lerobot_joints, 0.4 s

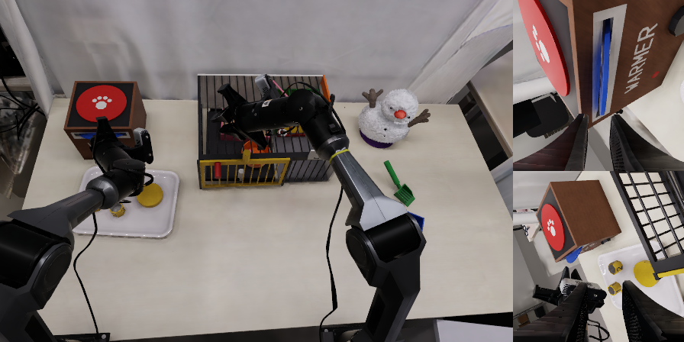R joints 22 116 -108 41 56 37, 450 3 277, 31 69 -65, -34 -56 -76, 25. L joints -22 109 -62 84 48 -13, 465 299 163, 69 53 -49, -57 -3 -82, 16. Camera 3 3 867, 48 -11 -87, -3 -99 10
{"right_j1.pos": 21.8, "right_j2.pos": 115.9, "right_j3.pos": -108.5, "right_j4.pos": 40.5, "right_j5.pos": 55.5, "right_j6.pos": 36.9, "right_grip.pos": 26, "left_j1.pos": -22.4, "left_j2.pos": 109.3, "left_j3.pos": -62.4, "left_j4.pos": 83.9, "left_j5.pos": 47.8, "left_j6.pos": -13.0, "left_grip.pos": 16}

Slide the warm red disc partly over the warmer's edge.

{"right_j1.pos": 21.8, "right_j2.pos": 115.9, "right_j3.pos": -108.5, "right_j4.pos": 40.5, "right_j5.pos": 55.5, "right_j6.pos": 36.9, "right_grip.pos": 26, "left_j1.pos": -23.1, "left_j2.pos": 108.1, "left_j3.pos": -61.3, "left_j4.pos": 82.8, "left_j5.pos": 48.6, "left_j6.pos": -12.0, "left_grip.pos": 17}
